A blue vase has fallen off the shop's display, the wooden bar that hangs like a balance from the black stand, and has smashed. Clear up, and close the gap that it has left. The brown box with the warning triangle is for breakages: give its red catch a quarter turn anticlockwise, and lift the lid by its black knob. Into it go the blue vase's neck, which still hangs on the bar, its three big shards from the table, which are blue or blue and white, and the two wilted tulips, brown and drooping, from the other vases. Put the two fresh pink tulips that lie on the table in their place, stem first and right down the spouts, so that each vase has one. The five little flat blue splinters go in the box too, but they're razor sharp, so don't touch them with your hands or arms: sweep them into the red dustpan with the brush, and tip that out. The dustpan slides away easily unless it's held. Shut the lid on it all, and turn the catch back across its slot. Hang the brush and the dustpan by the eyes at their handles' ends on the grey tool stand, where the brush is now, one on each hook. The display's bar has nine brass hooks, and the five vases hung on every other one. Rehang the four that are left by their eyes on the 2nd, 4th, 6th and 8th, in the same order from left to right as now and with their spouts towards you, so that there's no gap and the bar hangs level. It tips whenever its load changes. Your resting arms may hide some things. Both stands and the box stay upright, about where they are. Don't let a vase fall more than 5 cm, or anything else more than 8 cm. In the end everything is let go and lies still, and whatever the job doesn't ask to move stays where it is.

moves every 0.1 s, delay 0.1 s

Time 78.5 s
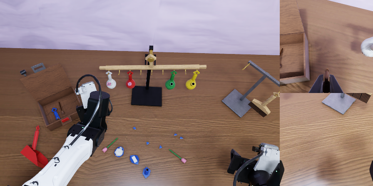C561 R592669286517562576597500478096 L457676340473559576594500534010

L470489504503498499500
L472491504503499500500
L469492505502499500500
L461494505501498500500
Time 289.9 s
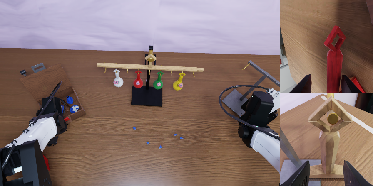C561 R628675336571541557563499422038 L402699307429570495570571501038

R508497504 L503507500
R506496501 L503507499
R506496501 L504507499
R505496500 L503506499500501498462
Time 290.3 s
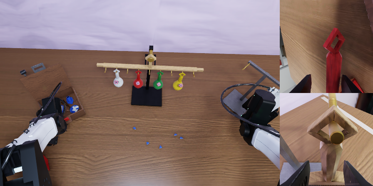C561 R629675337571540558563499423038 L402700307429570496570571502038

R503498500 L503505500500501498462
R501499500 L502503501500501498485
L501501500500501499487
L501500500500501499487
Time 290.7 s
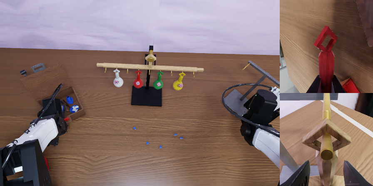C561 R630674338571539558563499423038 L403701307430571496571570501014

L501500500500500499487
L501493499
L501485499
R500501500500500500462 L501477499
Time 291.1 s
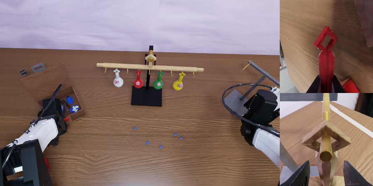C561 R630674337572539558563499422038 L403701307430571496571570500014

R500501500500500500462 L500471499
R500501500500500500484 L498470501503499502490
R499501500500500500487 L497470503503499502490
R499501500500500500487 L497473502502499502490
